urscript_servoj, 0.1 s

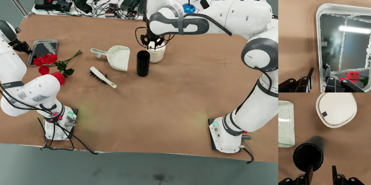R joints 38 19 14 -95 -4 113 52, 411 -25 274, -1 0 -100, 2 -100 0, 42. L joints 42 52 4 -77 -21 110 52, 514 944 29, 4 -42 -91, 8 -90 42, 24. Camera -289 14 1030, 45 2 -89, 7 -100 1
servoj([0.6614, 0.3373, 0.2368, -1.6667, -0.0620, 1.9730, 0.9044]) # right
rq_move(129) # right
servoj([0.7245, 0.9080, 0.0616, -1.3450, -0.3733, 1.9229, 0.9020]) # left
rq_move(182) # left

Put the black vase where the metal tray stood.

rq_move(130) # right
servoj([0.7256, 0.9113, 0.0620, -1.3422, -0.3726, 1.9245, 0.9011]) # left
